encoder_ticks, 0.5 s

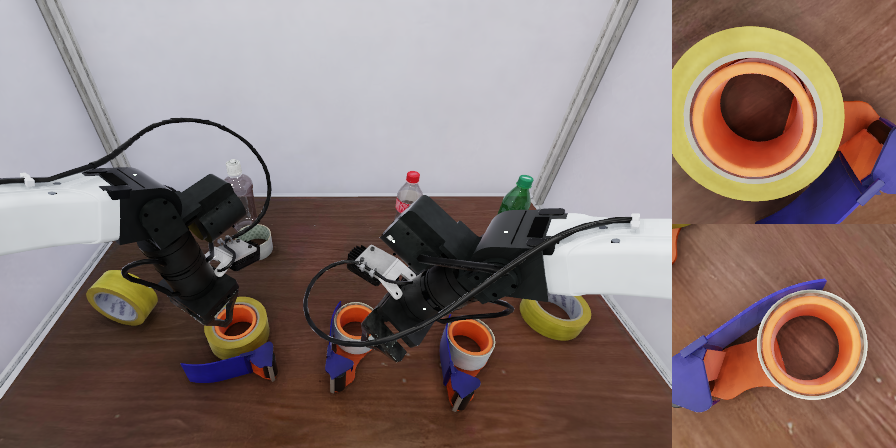R joints 55 94 70 -36 1 3, 235 -69 128, 30 39 -87, 79 -61 0, 92. L joints -39 95 73 -59 1 -5, 252 192 115, 11 -11 -99, -56 -83 4, 34. Camera -80 6 575, 77 0 -63, 0 -100 0
2674,3122,2843,1642,2060,2077,92,1602,3125,2878,1372,2064,1986,34

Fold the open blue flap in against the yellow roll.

2674,3122,2840,1643,2060,2077,93,1433,3115,2753,1374,2055,1657,34
